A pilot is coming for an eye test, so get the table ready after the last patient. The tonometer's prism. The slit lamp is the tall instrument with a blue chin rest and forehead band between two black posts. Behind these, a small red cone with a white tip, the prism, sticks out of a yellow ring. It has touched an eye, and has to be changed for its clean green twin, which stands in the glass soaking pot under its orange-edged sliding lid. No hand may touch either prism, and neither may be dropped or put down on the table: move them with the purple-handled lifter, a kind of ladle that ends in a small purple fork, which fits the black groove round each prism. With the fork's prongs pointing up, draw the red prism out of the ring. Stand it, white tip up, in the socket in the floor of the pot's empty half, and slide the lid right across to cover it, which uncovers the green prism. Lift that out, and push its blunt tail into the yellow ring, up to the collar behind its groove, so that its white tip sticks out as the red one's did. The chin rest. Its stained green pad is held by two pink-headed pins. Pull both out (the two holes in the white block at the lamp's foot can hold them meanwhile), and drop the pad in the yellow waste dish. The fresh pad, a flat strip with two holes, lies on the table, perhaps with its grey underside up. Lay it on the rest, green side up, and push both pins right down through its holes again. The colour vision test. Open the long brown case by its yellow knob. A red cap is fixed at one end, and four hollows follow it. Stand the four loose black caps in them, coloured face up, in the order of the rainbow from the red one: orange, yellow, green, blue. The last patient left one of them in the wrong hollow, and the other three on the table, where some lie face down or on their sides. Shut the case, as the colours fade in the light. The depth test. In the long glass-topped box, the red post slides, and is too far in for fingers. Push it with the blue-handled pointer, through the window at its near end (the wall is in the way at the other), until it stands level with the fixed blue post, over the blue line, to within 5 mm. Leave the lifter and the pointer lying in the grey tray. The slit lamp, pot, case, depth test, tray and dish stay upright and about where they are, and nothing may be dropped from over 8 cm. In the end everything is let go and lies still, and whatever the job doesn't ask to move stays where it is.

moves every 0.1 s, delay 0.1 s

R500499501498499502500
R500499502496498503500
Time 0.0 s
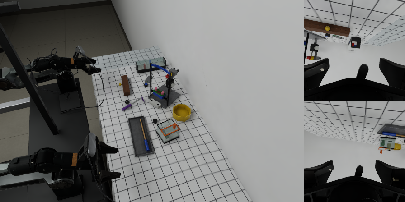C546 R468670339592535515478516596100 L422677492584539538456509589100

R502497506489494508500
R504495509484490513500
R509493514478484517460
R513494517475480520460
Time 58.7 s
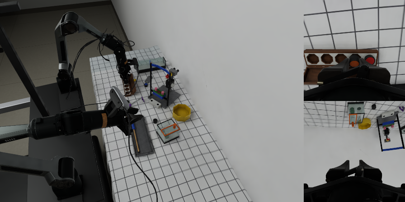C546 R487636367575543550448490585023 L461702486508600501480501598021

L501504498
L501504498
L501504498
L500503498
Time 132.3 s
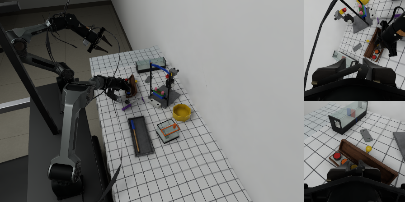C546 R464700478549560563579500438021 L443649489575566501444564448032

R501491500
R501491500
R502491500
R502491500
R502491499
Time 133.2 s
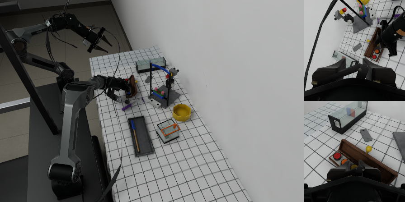C546 R464700478549561562579500438021 L443649489575566501444564448032

R502494499
R502494500
R502496501
R501497501
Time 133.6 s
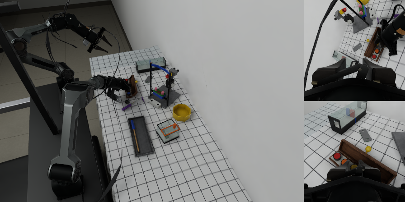C546 R464700478549561562578500438021 L443649489575566501444564448032

R501499501
R500501501
R499502501
R499503501
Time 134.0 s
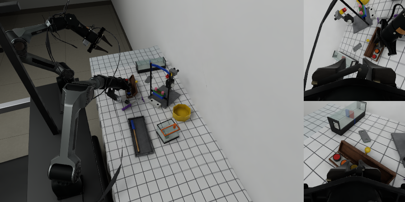C546 R465699478549560563578501438021 L443649489575566501444564448032

R500504501
R499504501
R499504501
R499505500
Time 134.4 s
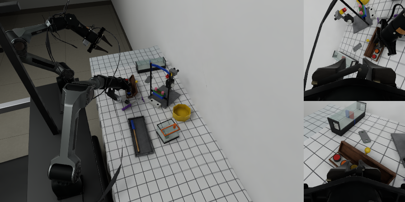C546 R465699478550560563578501438021 L443649489575566501444564448032

R499505500
R499505500
R499505500
R499505500
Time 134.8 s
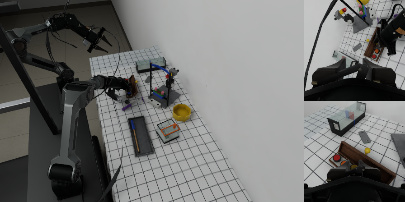C546 R465699478550559563578501438021 L443649489575566501444564448032

R499504500
R499504500
R499504500
R499504500
R499503500
R499503500
R500503500
R500502500
hold
R500501500
R500500500
R500498500
R500497500
R500496500
R500496500
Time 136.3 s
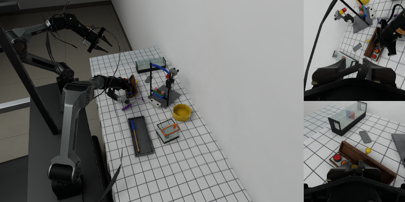C546 R465699478549560563579501438021 L443649489575566501444564448032

R500495500
R501492501
R501491501
R501491501
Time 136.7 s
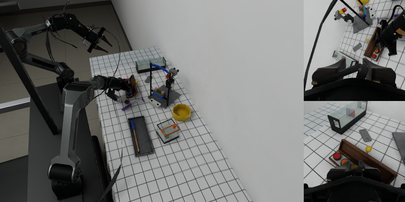C546 R465700478549561563579500438021 L443649489575566501444564448032

R501491501
R501491501
R501492501
R500492501
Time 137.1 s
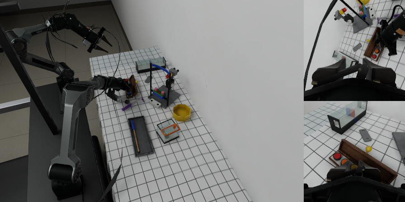C546 R465700478549561562579500438021 L443649489575566501444564448032

R499493502
R499493502
R499493503502499500490
R499494503
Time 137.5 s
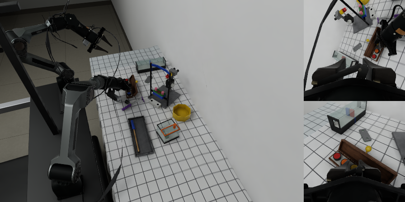C546 R465700478549561562578501438021 L443649489575566501444564448032

R498494504
R498494504
R498494504
R498494504
R497494504
R498495504
R498496503
R499497502
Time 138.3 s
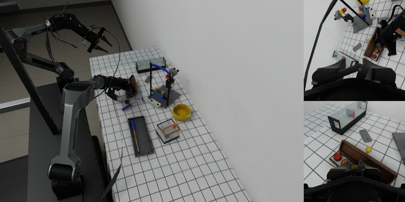C546 R465700478549561563579501438021 L443649489575566501444564448032

R499499502
R500500501
R500502500
R500503500
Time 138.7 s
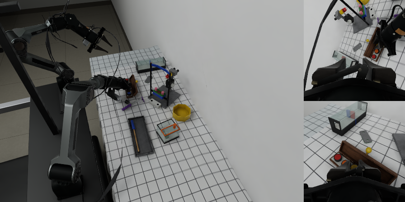C546 R465699479549560563579501438021 L443649489575566501444564448032

R500504500
R500505499
R499506499
R499506499
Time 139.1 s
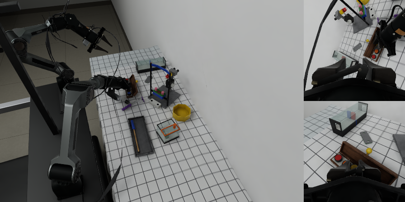C546 R465699479549559564579501439021 L443649489575566501444564448032

R499506499
R500506498
R500506498
R500506499
R499506499
R499505499
R500505499
R500505499
R500504499
R499504499
R500504499
R500504499
R500503499
R500503499
R500502499
R501501499
R502499500
R501498500
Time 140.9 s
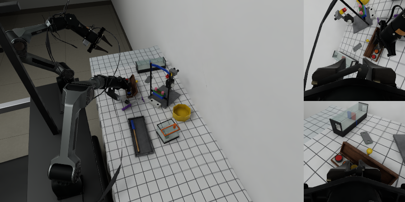C546 R464699479549559564579502439021 L443649489575566501444564448032

R501497500
R502496500
R502495501
R502494501
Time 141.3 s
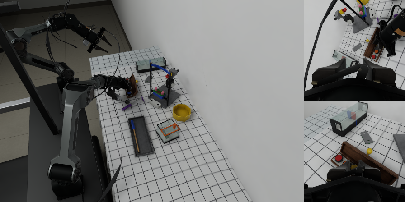C546 R464699479548560564579502439021 L443649489575566501444564448032

R502493500
R501492500
R500490501
R500488500
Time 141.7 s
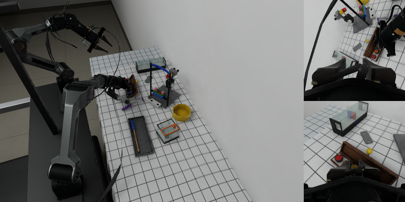C546 R464699479548560564579502439021 L443649489575566501444564448032

R500488500
R501488499
R502488498
R503489496
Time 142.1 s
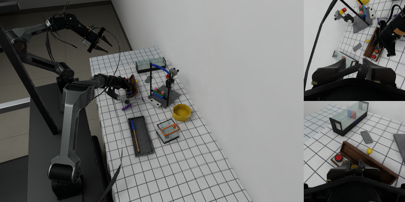C546 R464699479548561563579501439021 L443649489575566501444564448032

R503489494
R502489493
R502486494
R502486496
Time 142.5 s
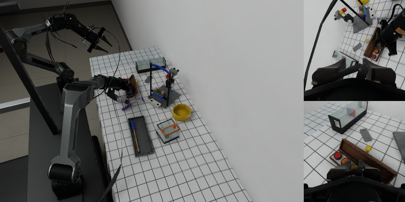C546 R464700478548562563579501439021 L443649489575566501444564448032

R502486497
R503487498
R503489498
R503489498
